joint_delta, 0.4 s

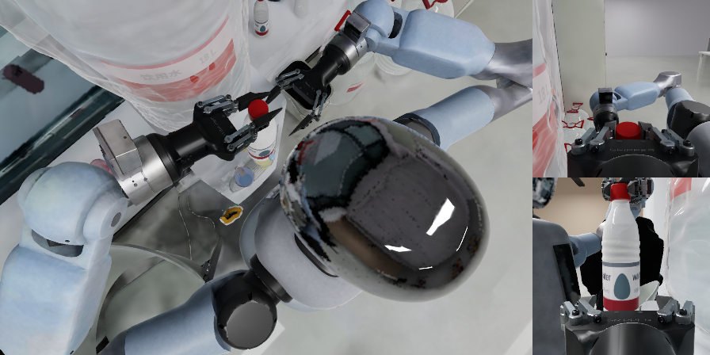R joints -142 16 114 133 84 -3 -64, 216 -91 926, -2 100 -9, 100 2 0, 82. L joints 128 25 -140 -127 -113 38 34, 205 -58 1073, -15 -95 -27, -99 16 0, 31. Camera 75 80 1467, 13 -12 -98, -70 -71 0

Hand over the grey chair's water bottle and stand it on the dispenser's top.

R496434488560503504618501 L500500500500500499500469
